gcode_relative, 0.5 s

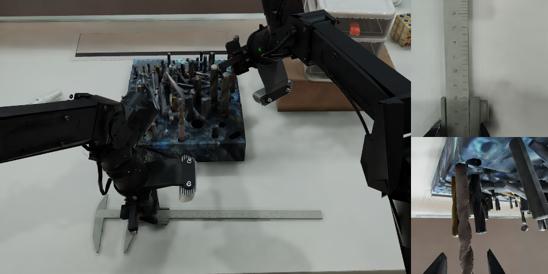R 601 -89 132, 62 40 -68, -52 85 2, 33. L 325 78 14, -3 -29 -96, -100 5 2, 29. Camera -124 13 718, 66 -4 -75, -5 -100 1

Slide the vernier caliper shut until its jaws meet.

T1 G91 G1 X-46.5 Y-11.1 Z27.0 A-6.4 B5.1 C-0.8 S34.0
T2 G91 G1 X0.0 Y0.0 Z0.0 A0.0 B0.0 C0.0 S18.4
